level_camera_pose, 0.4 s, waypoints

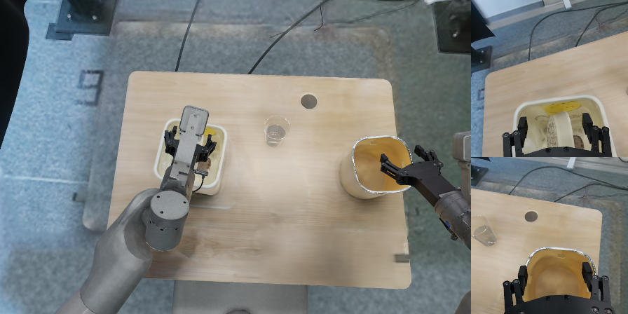R 349 655 187, -20 59 78, 97 0 25, 70. L -98 683 242, 4 61 79, 97 17 -19, 70. Camera 890, 0 96 27, 100 0 0
R587664297480559578597500525070 L475671310504561579597517481070

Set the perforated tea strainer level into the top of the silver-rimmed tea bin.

L478677304496566575594528481070
